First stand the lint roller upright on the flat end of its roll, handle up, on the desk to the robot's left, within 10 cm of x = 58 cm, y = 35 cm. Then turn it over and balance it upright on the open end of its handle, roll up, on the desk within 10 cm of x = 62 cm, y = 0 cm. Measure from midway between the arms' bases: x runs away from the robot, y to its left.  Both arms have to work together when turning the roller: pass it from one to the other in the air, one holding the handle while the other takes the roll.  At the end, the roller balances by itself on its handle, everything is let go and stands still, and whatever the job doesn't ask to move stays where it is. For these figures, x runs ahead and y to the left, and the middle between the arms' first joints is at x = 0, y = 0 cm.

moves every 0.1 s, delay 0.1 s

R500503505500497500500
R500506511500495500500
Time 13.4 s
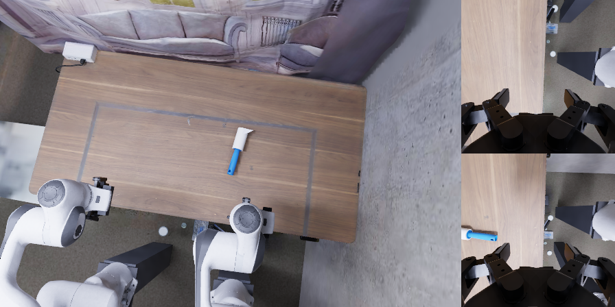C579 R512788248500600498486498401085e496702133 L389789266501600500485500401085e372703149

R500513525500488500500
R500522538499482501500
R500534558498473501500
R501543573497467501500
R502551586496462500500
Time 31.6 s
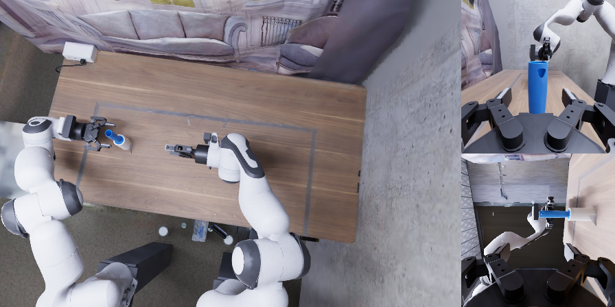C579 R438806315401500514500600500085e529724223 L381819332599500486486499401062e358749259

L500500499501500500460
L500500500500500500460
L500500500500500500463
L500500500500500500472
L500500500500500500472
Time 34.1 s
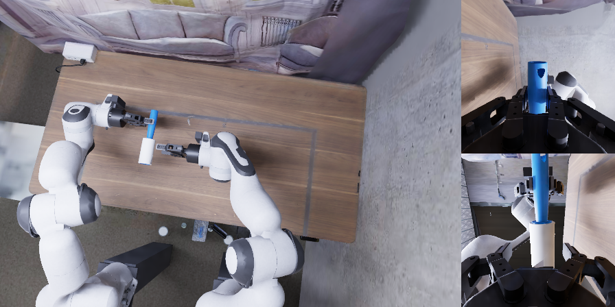C579 R427806316401502514502600499080e524725225 L426808342599501485500400497028e376739257

R473500508 L499494501496499499490
R482501508501501503500 L497493502497499499490
R492501508500501504500 L497493503497499499490
R498502507500501504500 L497493503
R500501506501501503500 L498494503
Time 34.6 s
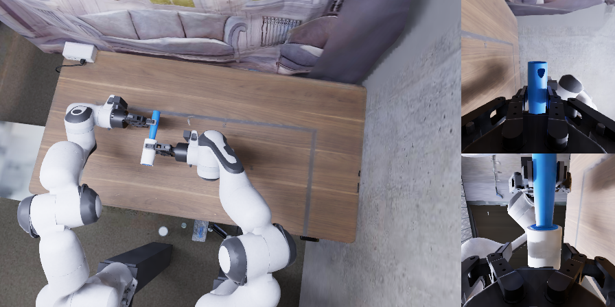C579 R419806316401503513502600499080e520725227 L426807342599501485501400499028e377738256

R500501505501501503500 L499495501
R500500505501501503500 L500497501
R500500504501501503500
R500500504501501503500
R500500503
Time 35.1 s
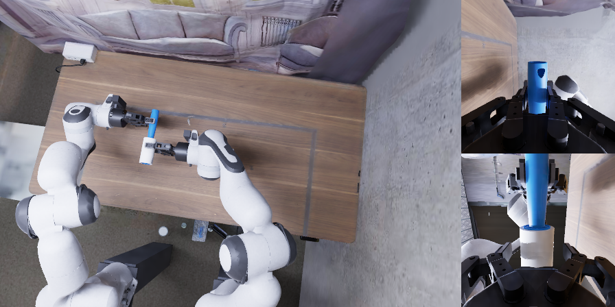C579 R419806317401501514501600499080e521727228 L426806342599500486500400501028e376738256

hold
hold
hold
hold
R499499498
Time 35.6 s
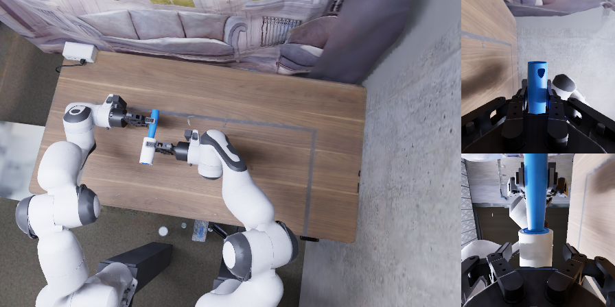C579 R420806318401499515499600500080e522729229 L426806342599500486500400501028e376738256

R499500498
R500500498
R500501498
R500501498
R500501498500499499460
R500500498500499499460
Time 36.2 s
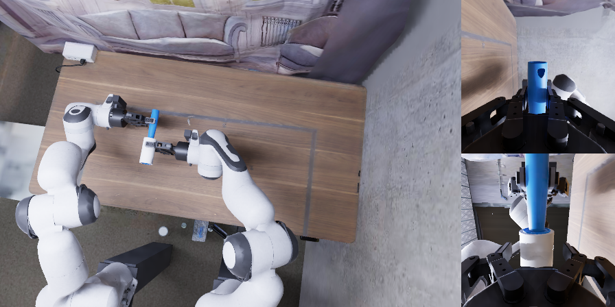C579 R419806318401499515499600500076e522729229 L426806342599500486500400501028e376738256

R500500498500499499460
R500500498500499499460
R500500498500499499460
R500500498500499499460
R500500498500499499460
